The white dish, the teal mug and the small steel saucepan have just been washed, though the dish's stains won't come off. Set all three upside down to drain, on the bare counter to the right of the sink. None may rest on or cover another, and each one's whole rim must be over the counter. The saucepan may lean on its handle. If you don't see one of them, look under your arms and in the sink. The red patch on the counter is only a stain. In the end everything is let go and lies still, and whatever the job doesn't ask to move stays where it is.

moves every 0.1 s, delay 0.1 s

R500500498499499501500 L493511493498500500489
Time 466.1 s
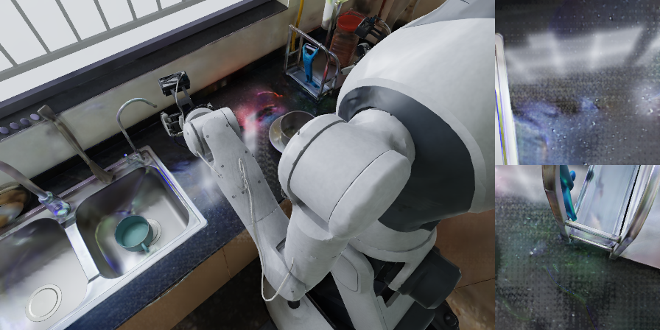C557 R586657455434560546559502581121e654644356 L458649389461556573588500547121e524647284

R499499496498499501500 L486522486497501500489
R501500496497499501500 L481530482496501501493
R501499497 L487520487497500501500
R501499496497499501500 L489519488497500500488
R500499493496498502500 L485523486497501500488
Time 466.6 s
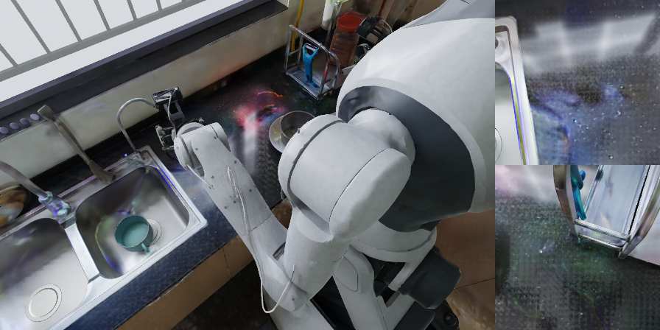C557 R586656453432559543557507582121e655643356 L452658384461559571589503546109e523646281

R500498493496498502500 L481530481495500500492
R501500495497499501500 L488519487496500500500
R501499493495498502500 L489518488497500500488
R500498488493497504500 L485523486497501501489
R500498488493496504500e518491504 L482529481495501500493
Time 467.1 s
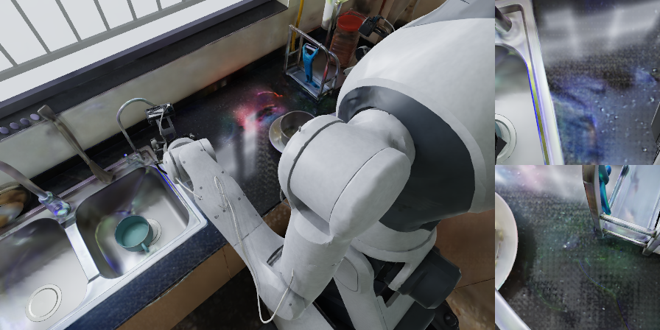C557 R585655449427559535553516583121e657642357 L445669378462562568589506545092e521645277

R501500493495498502500e518490505 L488519488497500500500
R502500492495498501500 L488517489498500500488
R499498487492496504500 L485523486497501501488
R500498485491495505500 L481529481495500501493
R501499492495498502500e517489504 L488519487497500500500
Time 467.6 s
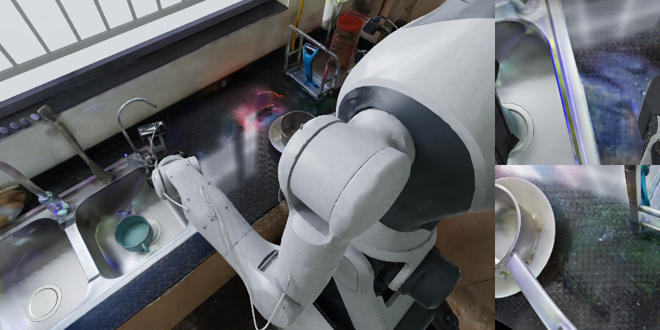C557 R584653442420556521544533584121e664639359 L437682370462566564590510543078e517643274

R501499492495498502500e519487505 L488518488497501500488
R500499487493496503500 L484522486496501501488
R500499487492496503500 L481527482495500501493
R501500492496498502500 L489516489
R501500494497498501500e513489503 L489517489496501500489
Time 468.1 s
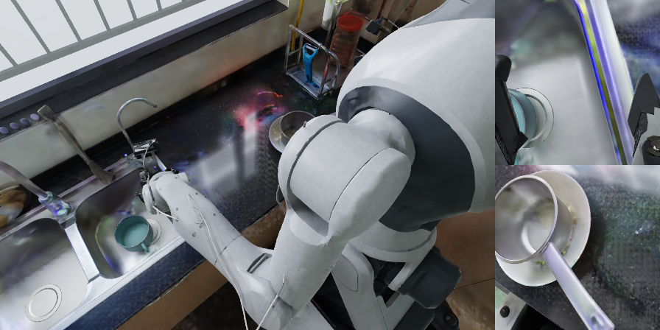C557 R583652437416553512539542582121e669635360 L431692364462570561590513541067e513642273

R500499493495498502500e515487505 L486523486494502501489
R500500491495497502500 L483528481492502501493
R500500493496498502500 L486528482491502501495
R500500494496498502500 L486528482490502502500
R500500495497498501500e509492503 L488526483491502502500
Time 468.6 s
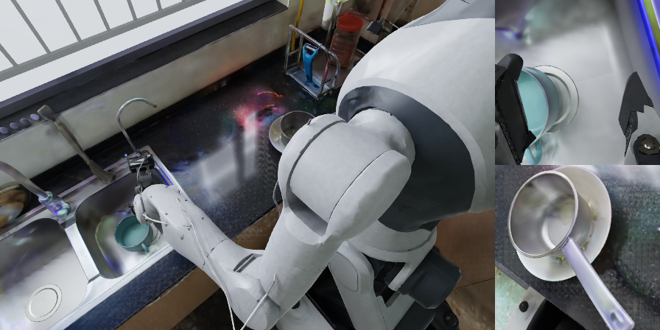C557 R583651434414550505534550580121e673632361 L424704356462576553591519537054e508641273

R501501497e509491503 L488527482489503501500
R501501499 L489527482488503501500
L489524484489503502500
L494515491493502501500
L494511493494501501493
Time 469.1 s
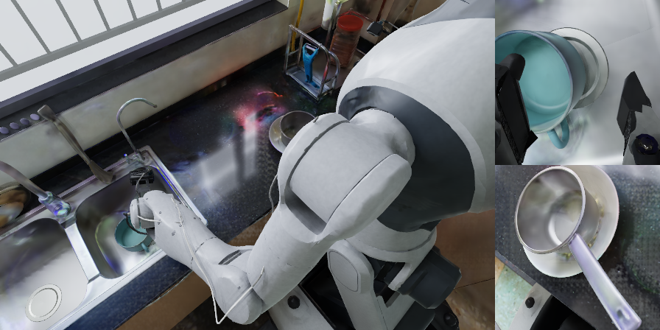C557 R583651432413550503532551580121e675630362 L419717347462584540592528528053e501639276

L494511492494501501493
L494512491494501501495
L495510493495501501500
Re504496501 L496507495497501501500
Re504496501 L496505497497501501500
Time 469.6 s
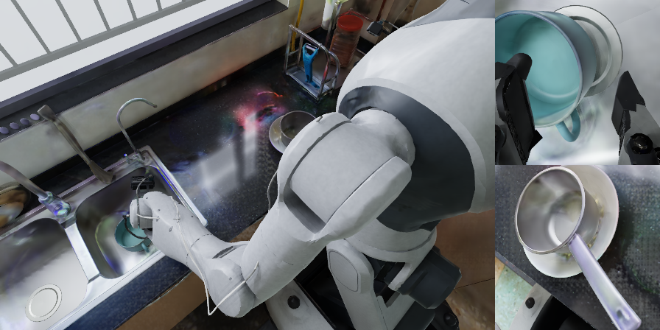C557 R583651433413550503532551580121e675630363 L417723343462587532592532523046e498638278

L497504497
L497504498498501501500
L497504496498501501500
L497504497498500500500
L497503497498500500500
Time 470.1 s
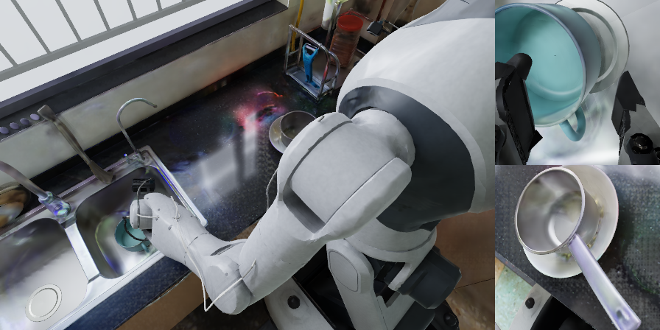C557 R583651433413550503532551580121e676629363 L416726341462588529592533521046e497638279

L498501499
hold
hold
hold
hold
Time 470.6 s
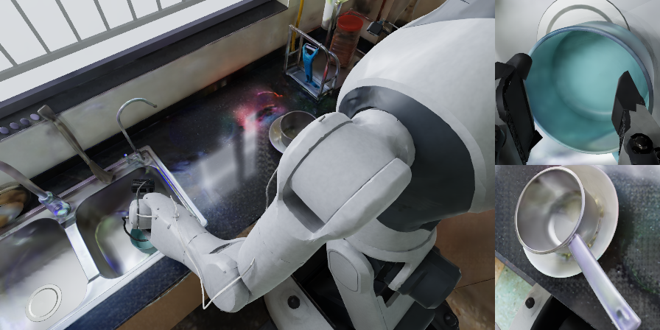C557 R583651433413550503532551580121e676629363 L415726341462588529592534520046e497638279

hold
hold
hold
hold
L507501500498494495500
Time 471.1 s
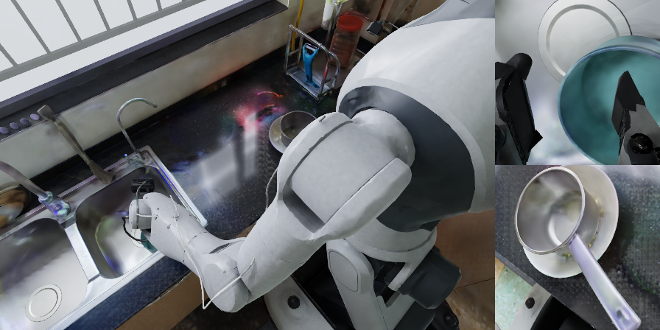C557 R583651433413550503532551580121e676629363 L415726341462588528592534520046e497638280

L514501500497489490500
L517500506498487488500
L516499505498487488500
L516499506498486488500
L516500504498486488500
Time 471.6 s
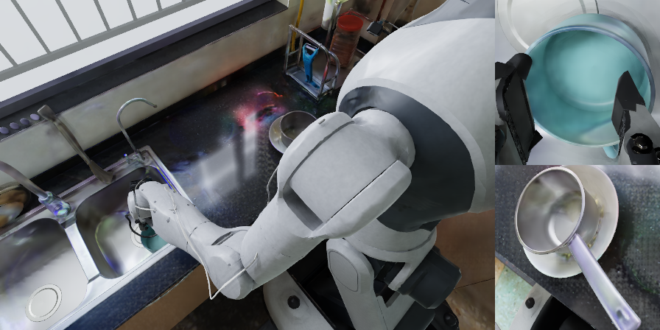C557 R583651433413550503532551580121e676629363 L423727340476596514590517539046e498640287

L517501505498487488500
L517501504497486487500
L516502505498487488500
L515503505498488489500
L511514503499491492500
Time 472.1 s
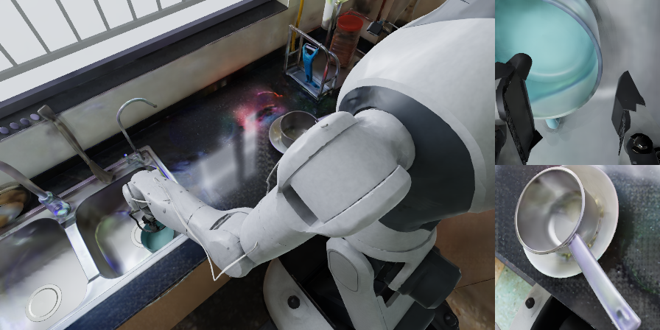C557 R583651433413550503532551580121e676629363 L430728341493600505582503557046e497640296

L507522503500495496500
L505527500499498498500
L504528501
L503525501500500499495
L503522501500500499495
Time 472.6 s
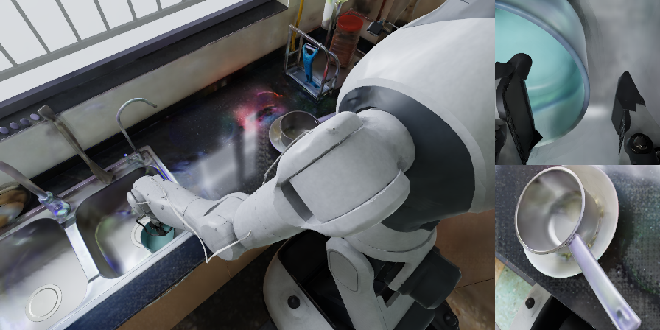C557 R583651433413550503532551580121e676629363 L433741341498600503578499562044e493637303

L502512501500500499460
L502503501500500500460
L500500501501500500473
L501500500501500500487
L500500501500500500487
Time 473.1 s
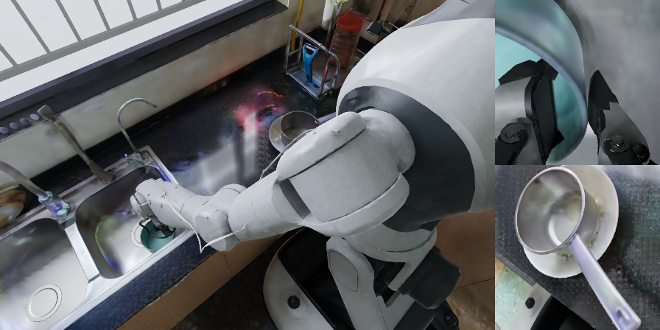C557 R583651433413550503532551580121e676629363 L433744341499600503578499562015e491636306

L500500501500500500487
L497485505
L494471509
L490463512508501500490
L492461511514501500490
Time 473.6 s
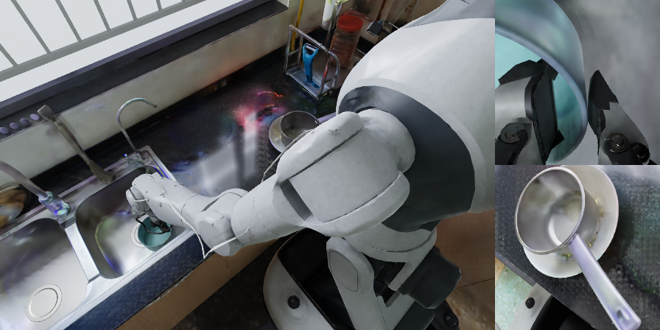C557 R583651433413550503532551580121e676629363 L432734345500600508579495561015e493638302

L491460504516501500490
L491460504518502499490
L490459504519502499490
L490458505519502499490
L490458505519502499490
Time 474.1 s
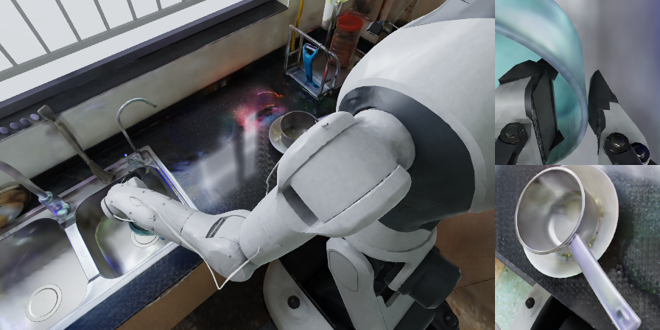C557 R583651433413550503532551580121e676629363 L429713349505592539581473553015e496639291

L490457505519502499490
L490457505519502499490e491492477
L491457506519502499490e488490474
L494477500510502500490
L498495498
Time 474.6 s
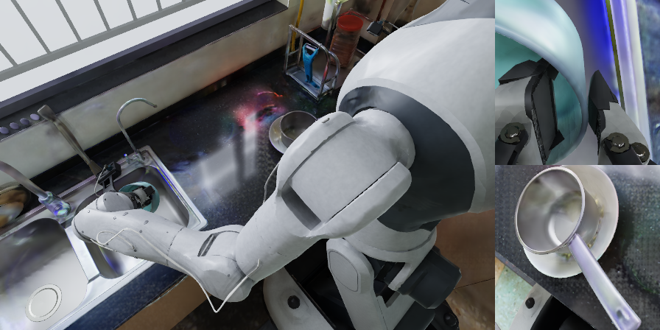C557 R583651433413550503532551580121e676629363 L425695352509576565581457540015e493637284

hold
hold
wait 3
R496500497499499501495 L507488509506499499490
R491501494499498501495 L514478518512499498490
R490500494499497501500 L515479518512499498490e508501486
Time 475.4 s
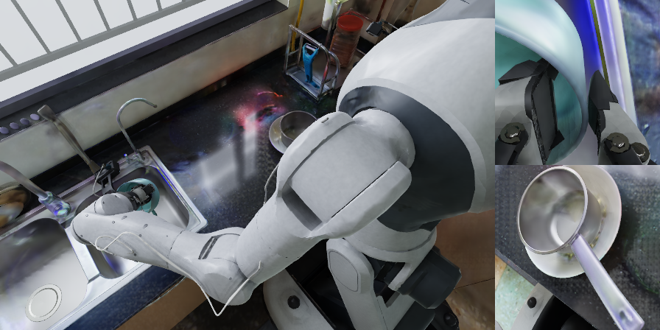C557 R582652431413549501531553579117e676629363 L428689355509569572580452535015e495638282

R489499493499496502493 L515480517511499498490e507499482
R487499491499496502493 L517479516511500498490
R487500492499496502500 L516480516511500498490
R484499490499495503489 L515478518512499498490
R481499488498494503490 L516476519514499497490e511503494
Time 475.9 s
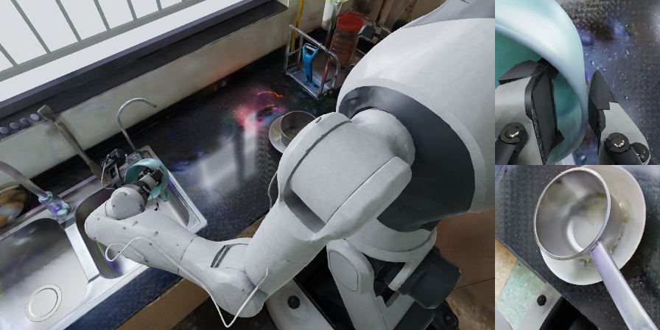C557 R575652427412546494523556580106e675631367 L436678364511552585578443525015e500639278

R481499488498494503494 L515478518513499497490e509502493
R478499487498493503486 L515481516511499498490
R474499484497491504486 L517477519513499498490
R475498484497491504491 L516478518512499498490
R474497484498491504483 L515478517512499498490
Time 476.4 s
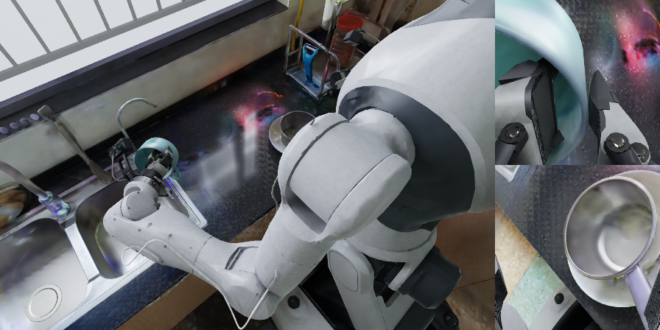C557 R564652419411540480509561579087e671634374 L444667374511531595575435512015e507642278

R471495482498491505484 L515476518513499498490
R470495481497491505490 L516477518513500498490
R470493482497491504493 L516478515512500498490
R469491482497490504495 L518477514511500497490
R468490482497490505500 L519477514511501497490
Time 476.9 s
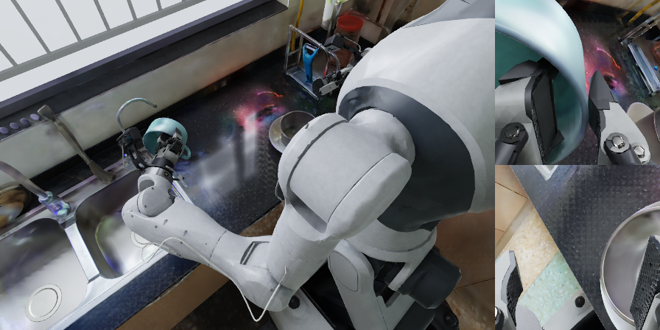C557 R551650411412533465494565576068e665638381 L451656381511511599572431500015e513644281

R480493490499494503500 L512486508507501499490
R480491490499494503495 L513486505507501499490
R474489486497493504495 L518480506509502498490
R470487484497492505500 L522477507510502498490e510501497
R471487485497492504500e474506519 L524477504510503498490e510500494
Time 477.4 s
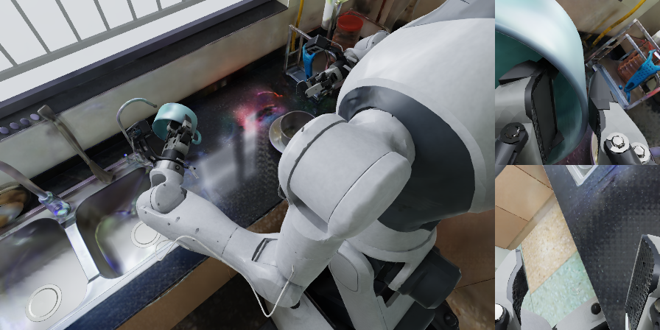C557 R538646404416526453481567571062e655642389 L459646385513495599570430487015e518646283

R471487485497492504500e474504520 L528477501509505498490
R475488487498492504500 L526479501508504498490
R478489489499494504493 L526479498507505499490
R480490490499494503493 L528478495508506499490
R481491489498494503500 L528477494507506499490
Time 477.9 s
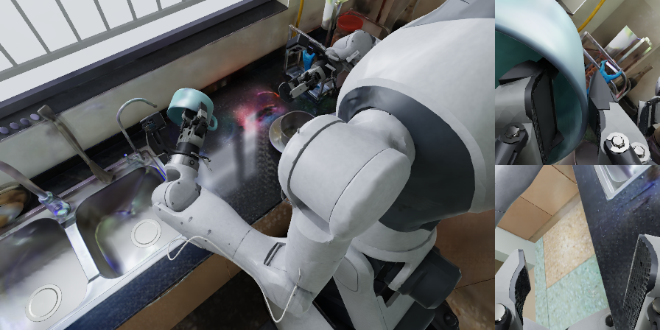C557 R526641397421519441468569565058e643645396 L472635385520479596566431471015e524646280

R483491491499495503500e484499512 L529479494506506498490
R485493492499496502500e488497512 L530479492507506499490
R488494494499497502500 L528481492506506499490
R492496496 L518487495504504499490
R493496497500498501500 L515489496503503499490
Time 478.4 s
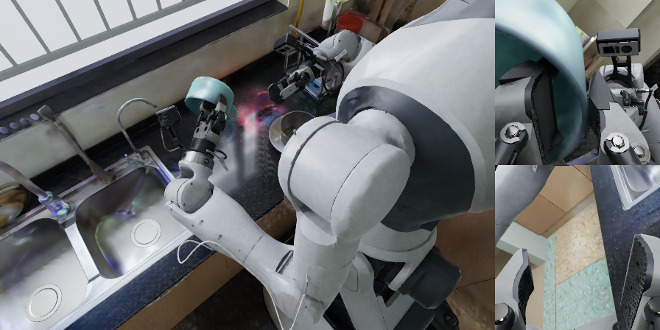C557 R519638393425514435461570560056e635645400 L486624381529467590561434456015e529645275

R494496497 L515489496503503499490e510500501
R495496497500498501500 L515490496503503500490e511500503
R496497497e499497507 L510491497503502499490
R497498498e500496508 L508493497
R498499499500499501500 L508494498502502500490
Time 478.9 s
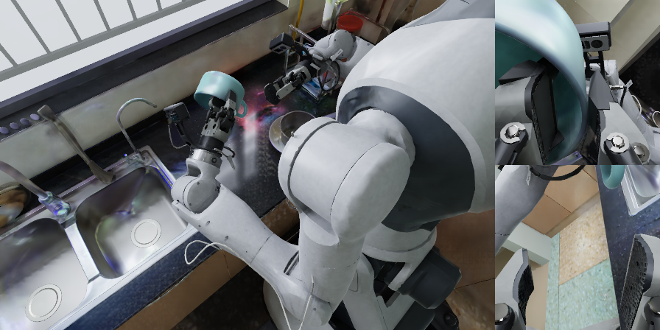C557 R517637392426513434459570559056e633644402 L491619379532463587558435451015e532645275

R498499500 L507496499
R498499500 L506496499
R498498499 L505496499501501500490e507501505
R498498498 L505496499e507501507
R497497499 L503495499502501499490
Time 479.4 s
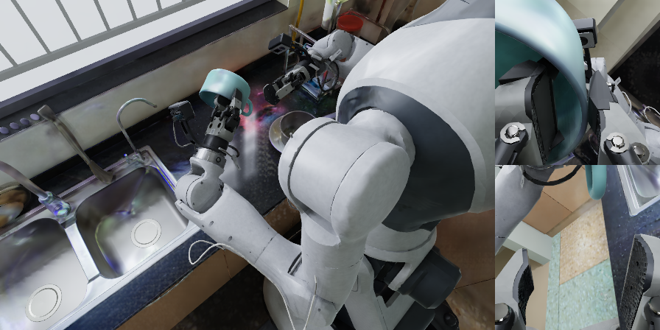C557 R516637392427513433459570559056e633644403 L494618378534462586557436449015e534644275

R498498499e499497505 L503497499
R499498499e500497505
hold
hold
hold
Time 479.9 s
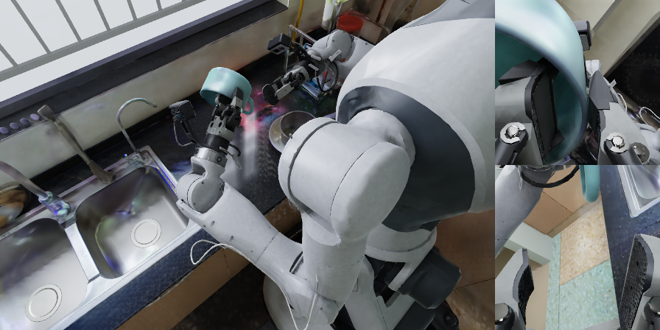C557 R516637392427512433458569559056e632643404 L495617378535460585556436447015e535645275

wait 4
R488504494498496503489
R478507489497493505489
R478507489497494504493
R482503490498497503500
R486502489499498502500
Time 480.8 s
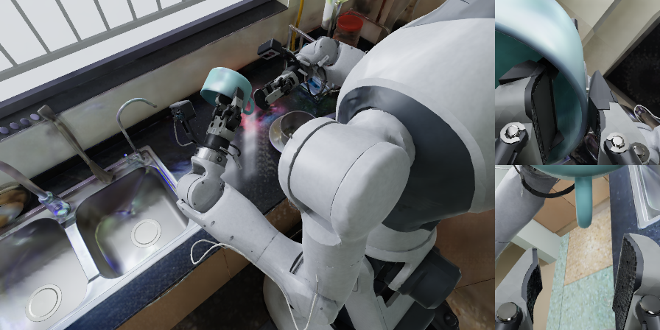C557 R509639388431506428450568554045e625644404 L495617378535460585556436447015e535645275

R488501489
R491501493499499501500
R493501494
R494501495
R495500494
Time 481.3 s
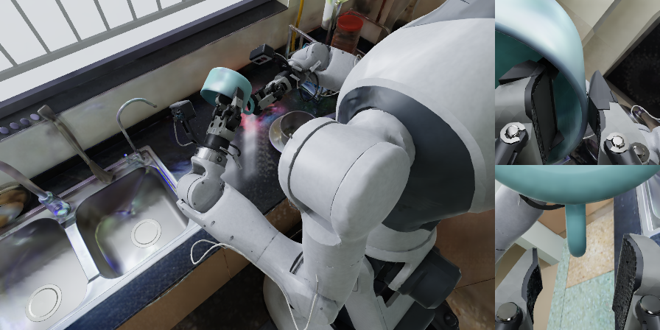C557 R504639384432504427448568552045e620645402 L495617378535460585556436447015e535645275

R495500495
R496500495
R496501495
R496501495
R497501497500500500460
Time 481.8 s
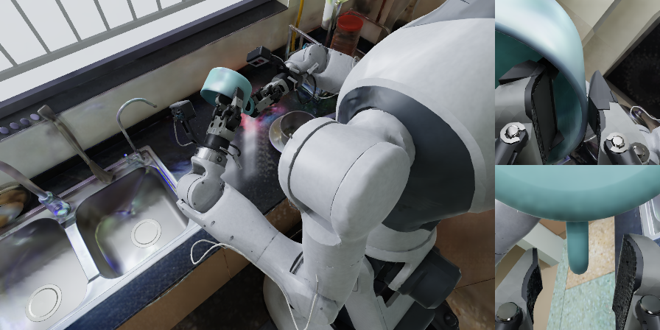C557 R502639382432504427448568552045e618645401 L495617378535460585556436447015e535645275

R499500499500500500460
R499500500500500500470
R499500500500500500490
R499500500500500500491
R500500500500500500491
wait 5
L500500500500500500525
L500500500500500500525
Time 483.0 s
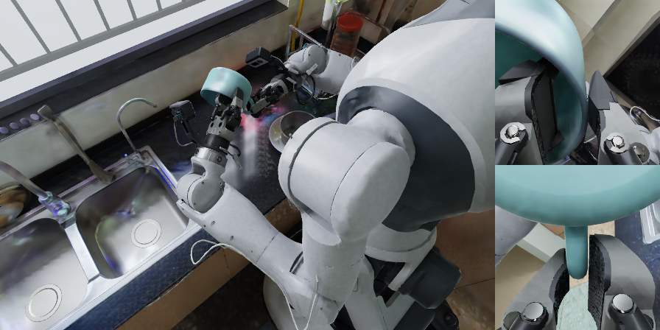C557 R502639382432504426448568552011e618645401 L495617378535460585556436447016e535645275

L500500500500500500519
hold
hold
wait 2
L494506487
L489512474
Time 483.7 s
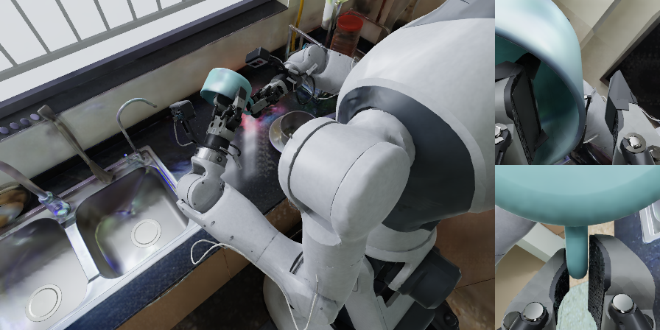C557 R502640382432505427448568552011e618645401 L495616377535459584556437446037e534644275

L489514478
R503497508 L485512480496498502500
R506495516500500499491 L479509477494497504500
R505497516 L482507483495497503500
R504507521504504496491 L479503488494496505500
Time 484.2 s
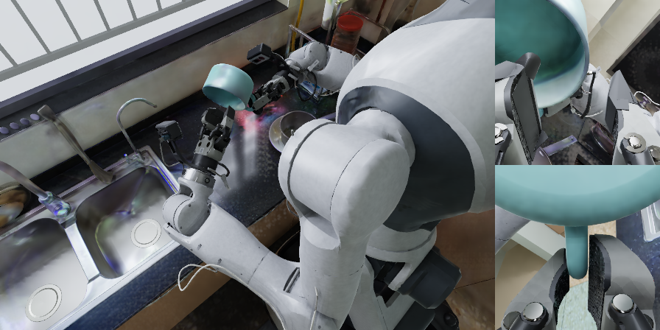C557 R503638385433504426448568551011e619644403 L488621366534464587560437451037e530641266

R505516527507507492491 L471500489491494507500
R505515527507507493491 L470498489491494508500
R505515527507507493491 L471496489492494508500
R505518530508508491491 L467496489491494509500
R505516528508507492491 L470496490492494508500
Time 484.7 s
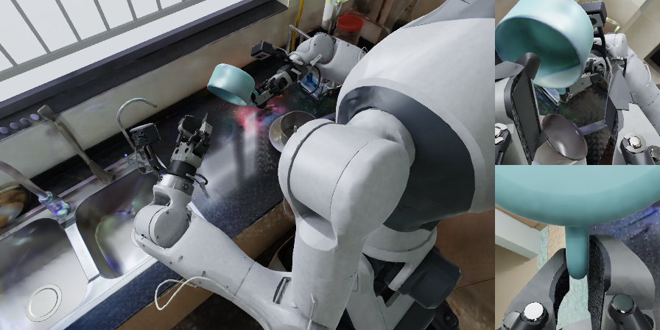C557 R506647398426523436465568565011e623642406 L473621360528482594572439467037e524639262

R505515528508507493491 L484498494496497504500
R505518531509508492491 L495500498
R505516529507507492491
R505515529507507492491
R505518532509508491491
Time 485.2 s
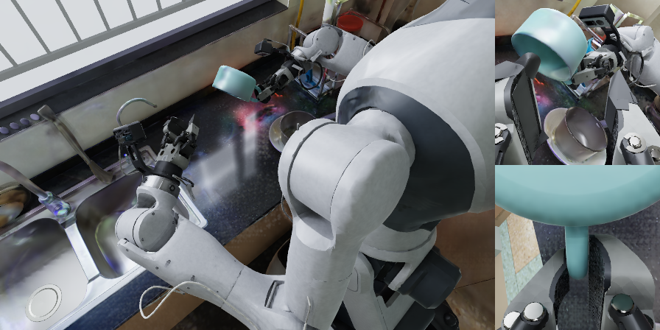C557 R508655410424540448481563575011e627640410 L469620359526487596575441471037e520638261

R505516528508507492491
R505516527507507492491
R506519531508507491491
R506516528507507492491
R506516528508507492491
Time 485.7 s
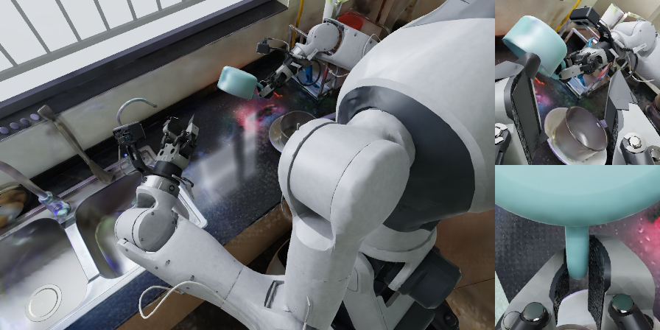C557 R511664424426557464501554584011e628638413 L468620359526487596575441471037e520638261

R506519530509507491491
R505516527507507492491
R506516527508507492491
R509520529509508491491
R507516522507507493491
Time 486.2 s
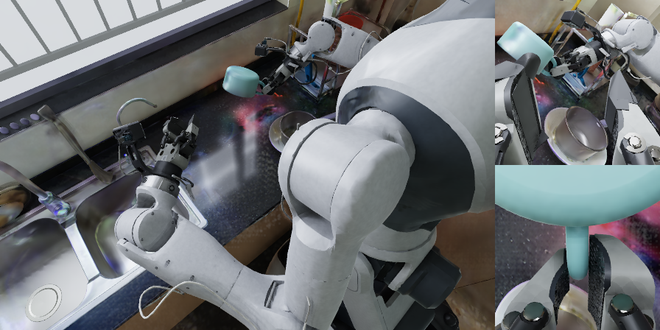C557 R515674439434573484521538590011e628636416 L468620359526487596575441471037e520638261

R509517520508507492491
R513521523510509489491
R509514516506506493491
R511514512507506493491
R516521517510509489491
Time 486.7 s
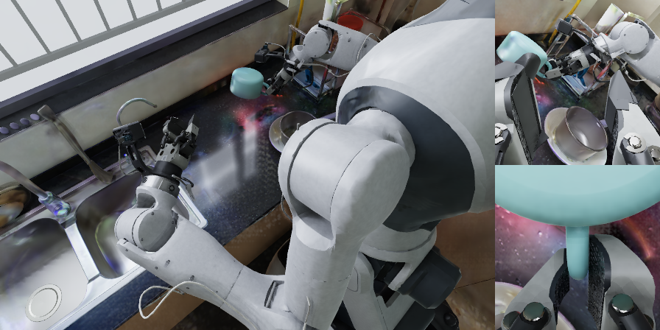C557 R520683448445583503537522590011e628636416 L468620359526487596575441471037e520638261

R520525515511510488491
R520526514511510488491
R514524509507506491491
R509522504504504494491
R504519503502502497491
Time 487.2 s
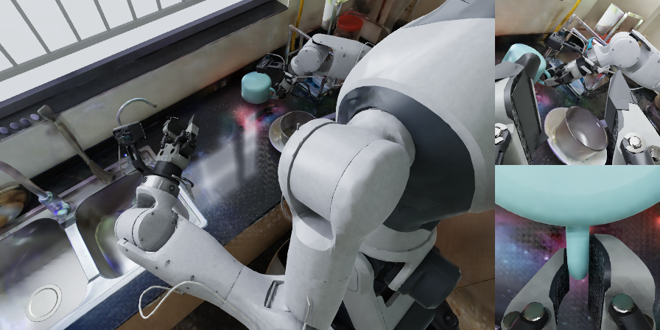C557 R528694453461590521551502586011e627636415 L468620359526487596575441471037e520638261

R501519501
R500512501
R500504501
R500500501501501500536
R500500502501501500536
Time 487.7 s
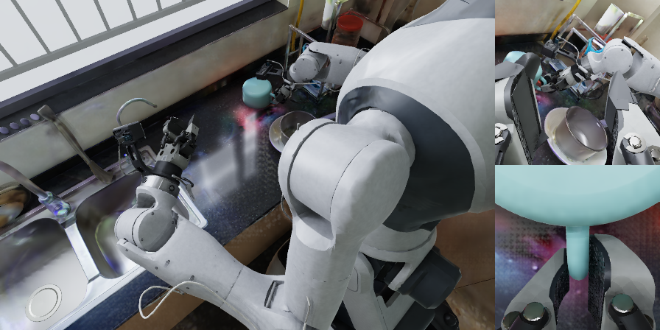C557 R529700453463590522552500586014e626637414 L468620359526487596575441471037e520638261

R500500501501500500527
R501501501500500500508
hold
hold
hold
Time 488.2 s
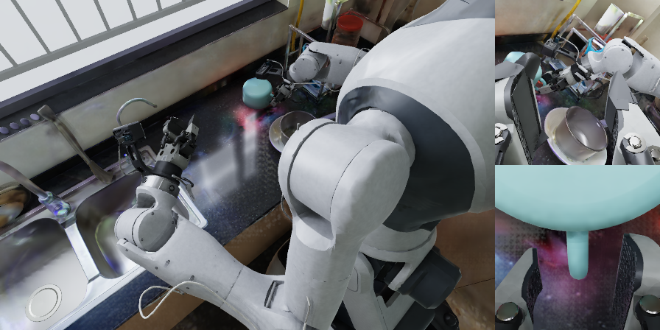C557 R528699454462590523552500586045e627637414 L468620359526487596575441471037e520638261

R505488498500500500513
R509476496500500500513
R508469495500500501520
R507470495500500502514
R497469495498501509508
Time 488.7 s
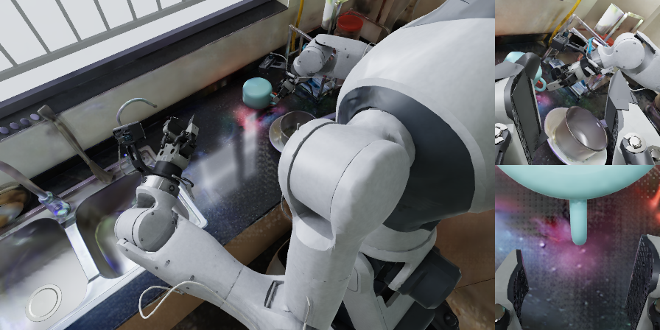C557 R531690452462590523552501585066e630636415 L468620359526487596575441471037e520638261

R487468496495501514500
R482468497494502516500
R480469497495502517500
R487480497496501511500
R488480495495501511500
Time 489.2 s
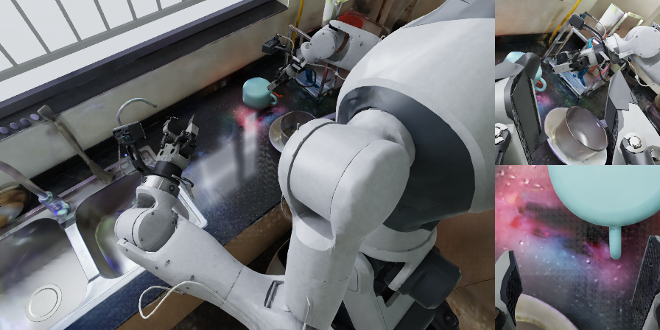C557 R524675450442579517552520583070e634637413 L468620359526487596575441471037e520638261

R483473494494502516500
R487472492495504518500e505513479
R494477490495506517500e509515474
R503484485494508516500
R511488484495509515500
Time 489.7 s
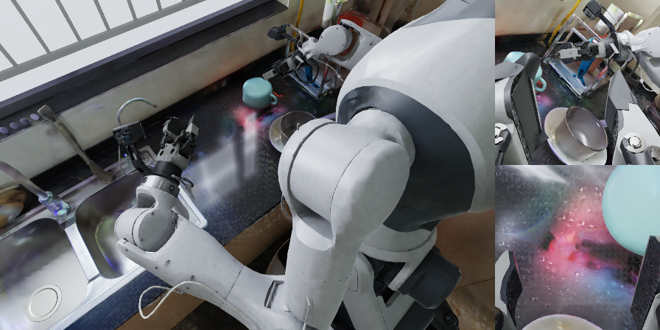C557 R518663447423561517549541577070e638641405 L468620359526487596575441471037e520638261

R521493480495511513500
R528497478495512512500
R532502477496512511495
R534506479496512509495
R529506481496509506500
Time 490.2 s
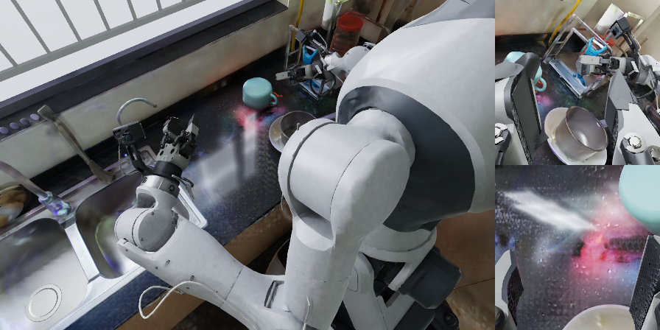C557 R532659438415542533553558562066e653644382 L468620359526487596575441471037e520638261

R529505482496509506500
R531504482497511508500e522488447
R529506481497510507500e518486449
R529506482496511507500
R532504482496512508500
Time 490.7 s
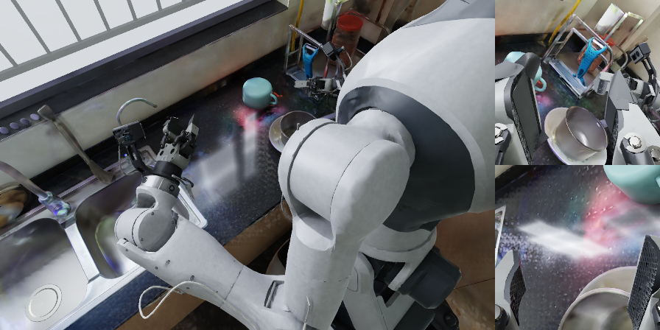C557 R545660430418532547554567550066e664638359 L468620359526487596575441471037e520638261

R529506482496510506500
R530506482496510506494
R532504483497511508494
R529507484496511506500
R530507483496511506500
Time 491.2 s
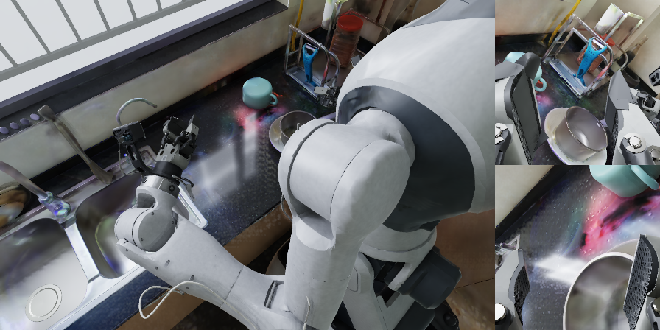C557 R560662423424524561553576537060e670625340 L468620359526487596575441471037e520638261

R529505482496511507500
R528508483496510506500
R517505490497505503500
R513505492498504502500
R513501492499505504500e496488485
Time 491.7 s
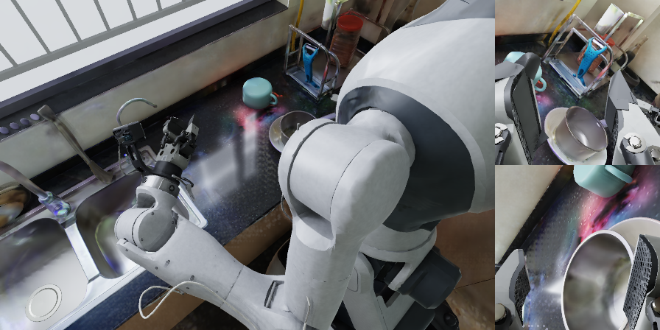C557 R571663417431519570550582527060e672615330 L468620359526487596575441471037e520638261

R514503491498505503500e496488485
R512503494498505502500
R509502495499504502500
R507502496499502502500
R506502496499502502500
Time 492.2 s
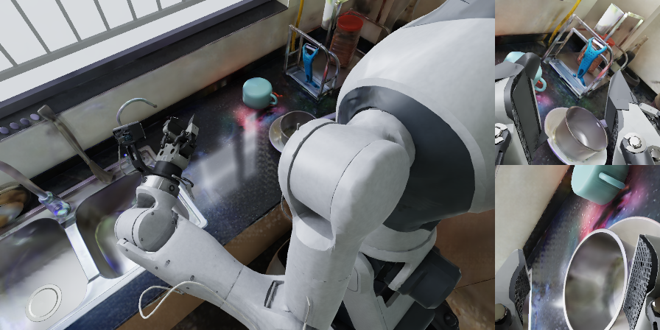C557 R576663414435517574548585522060e671611326 L468620359526487596575441471037e520638261

R506501497
R505501497499502501500
R505500497
R504501497499502501500
R502501498
